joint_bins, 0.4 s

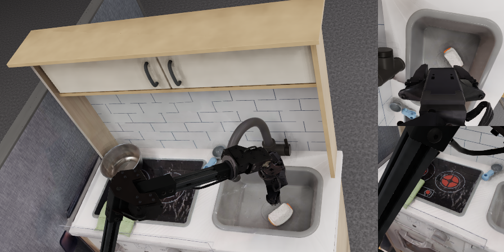R joints -43 37 -10 12 59 30, 330 -272 105, 17 4 -98, -97 -18 -18, 48. Camera -188 -513 957, 57 42 -70, 28 -91 -31

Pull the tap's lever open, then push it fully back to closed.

131 127 106 137 135 186 241
